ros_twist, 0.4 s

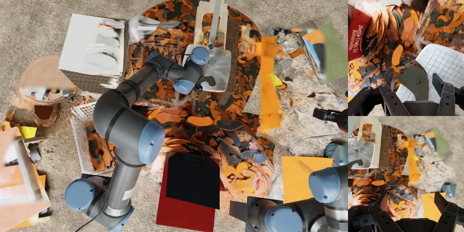R 376 -449 422, 47 -1 -88, 0 -100 1, 87. L 591 -4 8, 0 0 -100, 92 39 0, 72. Camera 61 32 1258, 27 4 -96, 13 -99 0

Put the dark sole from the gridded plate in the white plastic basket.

right_twist: {linear: {x: 0.000, y: 0.000, z: 0.000}, angular: {x: 0.00, y: 0.00, z: 0.00}}
right_gripper: {position: 0.087}
left_twist: {linear: {x: 0.000, y: 0.000, z: 0.000}, angular: {x: 0.00, y: 0.00, z: 0.00}}
left_gripper: {position: 0.047}
